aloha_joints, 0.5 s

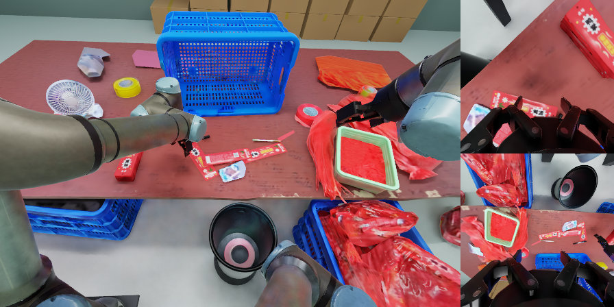R joints 46 -126 110 -96 -69 -41, 382 -359 427, 49 2 -87, -4 100 0, 88. L joints 63 -66 98 -122 -90 18, 599 154 81, 0 1 -100, 70 72 0, 88. Camera -15 -14 769, 65 -5 -76, -3 -100 4
[1.100, -1.149, 1.708, -2.128, -1.572, 0.318, 1.00, 0.801, -2.205, 1.917, -1.671, -1.213, -0.722, 1.00]

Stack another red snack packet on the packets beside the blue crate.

[0.914, -1.017, 1.527, -2.072, -1.575, 0.633, 1.00, 0.801, -2.205, 1.917, -1.671, -1.213, -0.722, 1.00]
